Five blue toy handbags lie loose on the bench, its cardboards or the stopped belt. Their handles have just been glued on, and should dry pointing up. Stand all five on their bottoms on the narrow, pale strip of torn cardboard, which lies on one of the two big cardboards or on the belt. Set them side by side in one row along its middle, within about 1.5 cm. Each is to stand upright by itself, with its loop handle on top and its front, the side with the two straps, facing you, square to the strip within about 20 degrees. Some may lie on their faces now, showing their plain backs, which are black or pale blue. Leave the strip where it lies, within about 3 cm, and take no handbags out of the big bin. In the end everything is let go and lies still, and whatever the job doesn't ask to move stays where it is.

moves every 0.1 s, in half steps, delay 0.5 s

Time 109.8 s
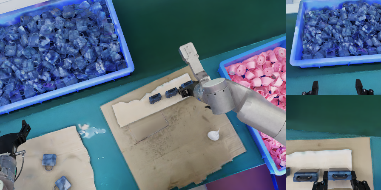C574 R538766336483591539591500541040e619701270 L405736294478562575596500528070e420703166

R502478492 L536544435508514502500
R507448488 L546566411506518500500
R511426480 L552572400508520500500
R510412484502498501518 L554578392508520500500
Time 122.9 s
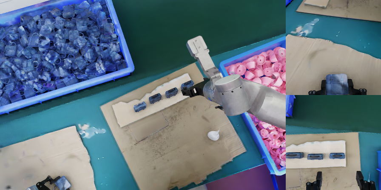C574 R541743330483591538591499542063e626687275 L438769254561559553565501424040e398662179

L512462516503510513490
L525460529508520525490
L542462551513532537504
L549476558515538545500
L559476567517542546490
L562478564514542547490
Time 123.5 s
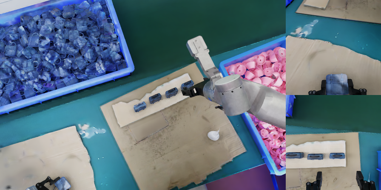C574 R541743330483591538591499542063e626687275 L439767254560563550563503422040e399661177

L562478562514542547504
L565478561512544547500
L565480561512544547490
L566478561514544547490
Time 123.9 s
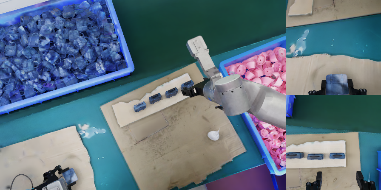C574 R541743330483591538591499542063e626687275 L447763263549577541536525410040e398661179

L565480559512546547504
L568482557512546547500e526528635
L565484559512544549490e542520644
L569486553510544546490
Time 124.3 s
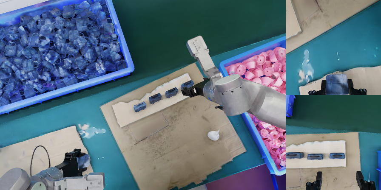C574 R541743330483591538591499542063e626687275 L457761274530589535496538408040e397666195

L563486558512546549504
L561486560513546551500
L561486560513544551490
L561486560513544553490e639434624
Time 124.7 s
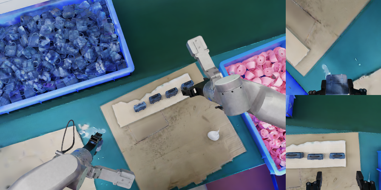C574 R541743330483591538591499542063e626687275 L468759286507593537454536418040e402669222

L547502556509538544504e629442592
L529516555509530536500
L509528536506514518490
L499530518501504504490e528500512
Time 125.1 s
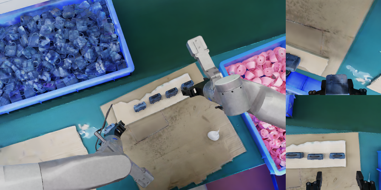C574 R541743330483591538591499542063e626687275 L480756297486588545421518441040e419665249

L496520507499500502504e513496506
L497502505
L499498502500500500490
hold
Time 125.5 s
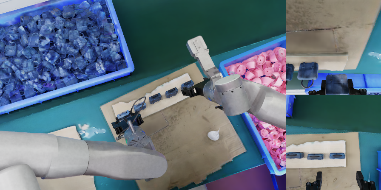C574 R541743330483591538591499542063e626687275 L487759307476581554409501459040e438659264

L500500500500500500504
hold
L500500500500500500490
L498502499
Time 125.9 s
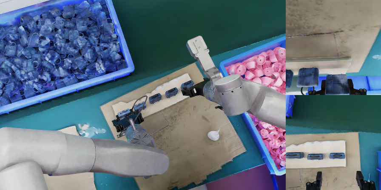C574 R541743330483591538591499542063e626687275 L486762308476581554409500459040e441660265

L498506501500500500504
L495508503
L493510502500498500490
L493510502
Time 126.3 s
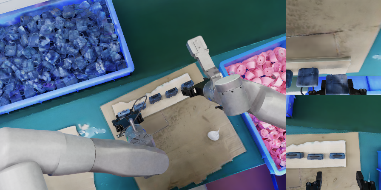C574 R541743330483591538591499542063e626687275 L486762308476581554409500459040e441660265

L495510503500500500504
L497510503e507498504
L498510501500500500490e507498504
L498508501
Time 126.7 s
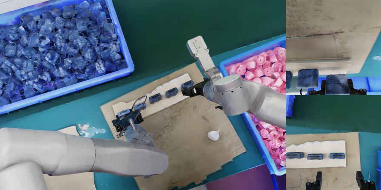C574 R541743330483591538591499542063e626687275 L486763308476581554409500459040e441660265

L498508501500500500504
L500510500
L500510500500500500490
L500510500
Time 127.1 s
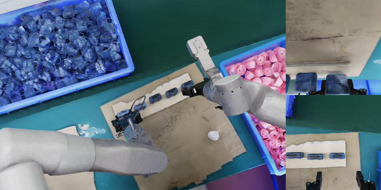C574 R541743330483591538591499542063e626687275 L485765309476581554409500459040e441661265

L500500500500500500504
L500500500
L500500500500500500490
hold
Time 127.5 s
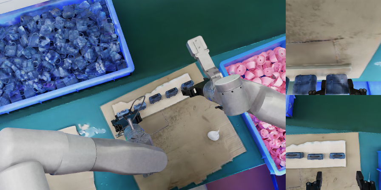C574 R541743330483591538591499542063e626687275 L485766309476581554409501458040e441661265

L500500500500500500514
L500500500500500500506
L502490494
L505480489
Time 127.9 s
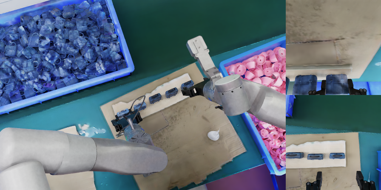C574 R541743330483591538591499542063e626687275 L485766309476581554409501458040e442662265

L510452480
L514428473
L515416473502500501518
L514414477502500501518e508418494
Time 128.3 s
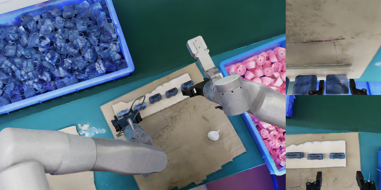C574 R541743330483591538591499542063e626687275 L485766309476581554409501458046e441660265

L510436486501502498512e514426493
L509454498
L502478499
L500492500
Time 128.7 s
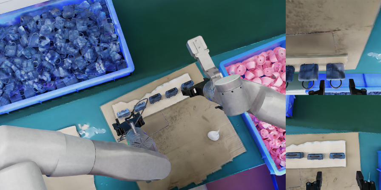C574 R541743330483591538591499542063e626687275 L487754303475581553409500458051e441653265

hold
hold
hold
hold
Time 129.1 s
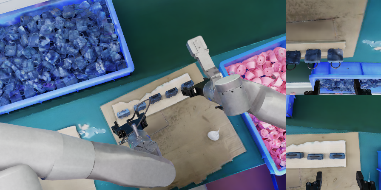C574 R541743330483591538591499542063e626687275 L489744301476581554409501458063e442643264

hold
hold
hold
hold
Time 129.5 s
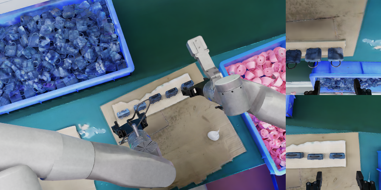C574 R541743330483591538591499542063e626687275 L489744301476581554409501458063e442643264

hold
hold
hold
hold
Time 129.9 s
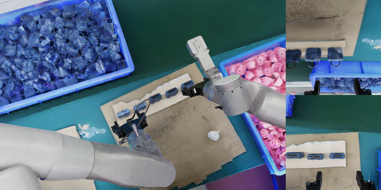C574 R541743330483591538591499542063e626687275 L489744301476581554409501458063e442643264

hold
hold
hold
hold
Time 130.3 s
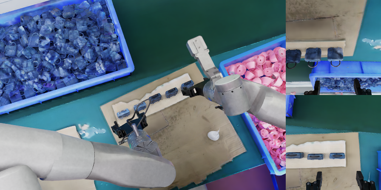C574 R541743330483591538591499542063e626687275 L489744301476581554409501458063e442643264

done
